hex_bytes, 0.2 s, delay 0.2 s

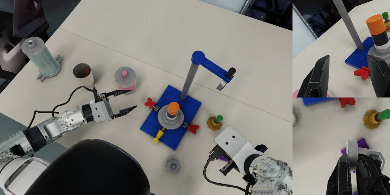R 206 560 96, -17 89 42, 73 -18 66, 10. L -47 576 246, 94 2 35, 30 45 -84, 44. Camera 697, 0 92 40, 100 0 0

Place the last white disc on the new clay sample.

8CD77788C90E9558B1F7786686D82F7658B88DF769
